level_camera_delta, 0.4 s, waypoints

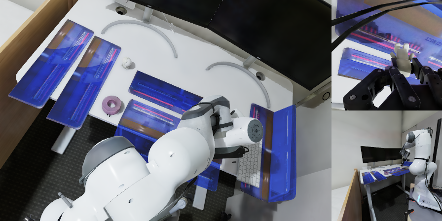R 436 892 416, -4 92 38, -99 1 -13, 33. Camera 994, 25 85 47, 96 -28 0

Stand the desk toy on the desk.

R482466612499530502467
